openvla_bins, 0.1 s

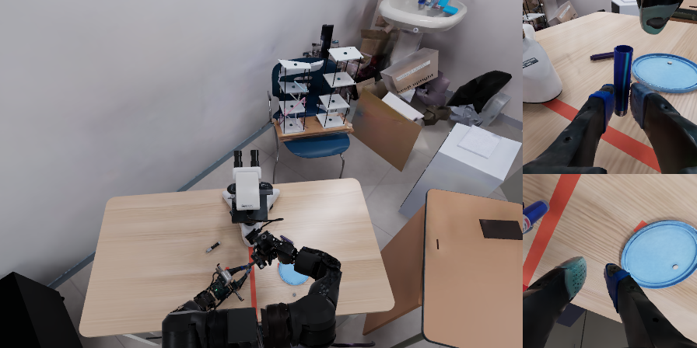R 16 330 1183, 2 55 83, 79 -52 32, 18. L -52 365 1208, 79 -52 32, 61 65 -46, 12. Camera 1285, -2 -56 -83

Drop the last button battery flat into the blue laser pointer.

136 129 130 128 131 128 53 128 128 128 128 128 128 0
